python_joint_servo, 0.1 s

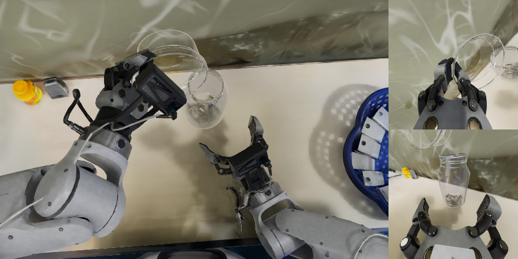R joints -41 -38 -5 -113 -28 39 -31, 421 -61 96, 87 50 1, 50 -87 0, 120. L joints 23 -39 -18 -132 81 26 -59, 486 87 295, 95 -28 -16, -30 -61 -73, 2. Camera 233 3 797, 25 0 -97, 1 -100 0
right.servo_j([-0.713, -0.665, -0.080, -1.975, -0.494, 0.688, -0.542])
right.gripper.move(0.120)
left.servo_j([0.401, -0.687, -0.323, -2.309, 1.409, 0.454, -1.025])
left.gripper.move(0.002)

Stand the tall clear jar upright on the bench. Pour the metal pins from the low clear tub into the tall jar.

right.gripper.move(0.121)
left.servo_j([0.407, -0.560, -0.463, -2.336, 1.129, 0.366, -0.984])
left.gripper.move(0.000)
